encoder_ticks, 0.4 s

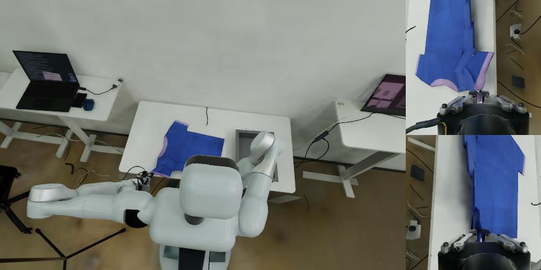R joints 30 74 -128 124 78 -23 66, 362 -87 76, 63 20 -75, 76 -1 64, 12. L joints 28 8 66 -131 2 21 -9, 287 300 108, 58 -21 -78, -80 0 -60, 10. Camera -128 -29 1466, 47 3 -88, 11 -99 2
2394,2894,594,3464,2935,1788,2800,12,2369,2136,2801,562,2073,2292,1944,10

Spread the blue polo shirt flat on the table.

2370,2888,598,3459,2927,1778,2812,0,2381,2128,2815,572,2082,2285,1930,0
